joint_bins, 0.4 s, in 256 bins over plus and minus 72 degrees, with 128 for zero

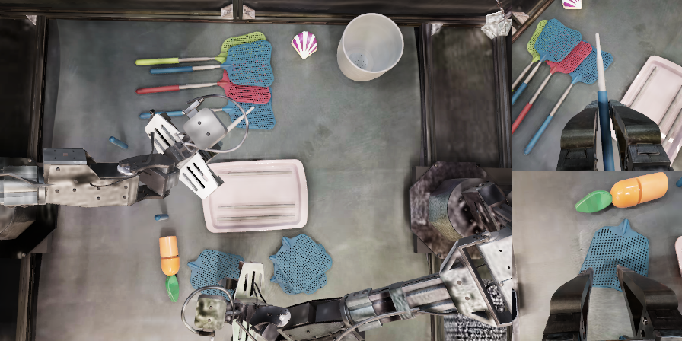R joints 26 24 11 -31 32 57, -165 25 52, 6 51 -85, 99 -12 0, 26. L joints 6 0 27 41 35 -63, 122 40 149, 41 -50 -77, -77 -64 0, 11. Camera 0 -9 854, 10 -4 -99, 1 -100 4

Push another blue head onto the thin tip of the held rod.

127 133 120 125 136 137 103 128 128 128 128 128 128 0
